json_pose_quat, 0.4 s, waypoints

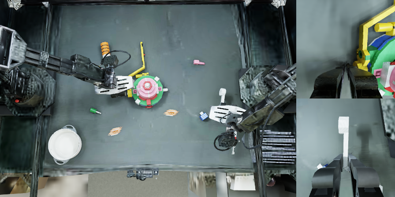R -72 -287 62, 40 2 -92, -16 -98 -9, 8. L -6 98 18, 2 -27 -96, 8 -96 28, 0. Camera -264 -1 990, 24 0 -97, -1 -100 0
{"right": {"position": [-0.072, -0.287, 0.062], "rotation": [0.029, -0.975, 0.090, -0.201], "gripper": 0.008}, "left": {"position": [-0.006, 0.098, 0.018], "rotation": [0.139, 0.989, 0.043, 0.006], "gripper": 0.000}}

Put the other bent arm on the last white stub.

{"right": {"position": [-0.032, -0.285, 0.077], "rotation": [-0.016, -0.935, 0.293, -0.198], "gripper": 0.000}, "left": {"position": [-0.006, 0.094, 0.019], "rotation": [0.143, 0.989, 0.048, 0.006]}}
